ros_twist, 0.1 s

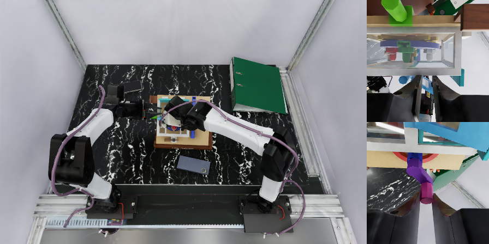R 307 -55 198, 60 -6 -80, 80 6 60, 17. L 345 125 181, 37 -73 -58, 82 -3 57, 16. Camera -178 10 968, 51 1 -86, 0 -100 -1

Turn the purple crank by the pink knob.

right_twist: {linear: {x: -0.006, y: 0.006, z: -0.001}, angular: {x: -0.16, y: 0.04, z: 0.23}}
right_gripper: {position: 0.002}
left_twist: {linear: {x: 0.000, y: 0.000, z: 0.000}, angular: {x: 0.00, y: 0.00, z: 0.00}}
left_gripper: {position: 0.016}
